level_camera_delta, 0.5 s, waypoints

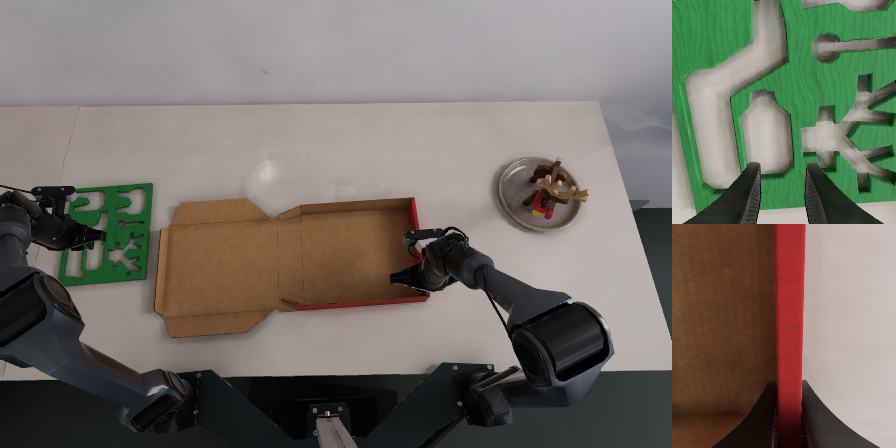R 197 923 223, 1 100 -2, 100 -1 7, 8. L -549 871 302, -2 100 10, 100 2 -1, 24. Camera 956, 0 93 37, 100 0 0

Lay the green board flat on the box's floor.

R501502500500500500492 L469486502500491504501
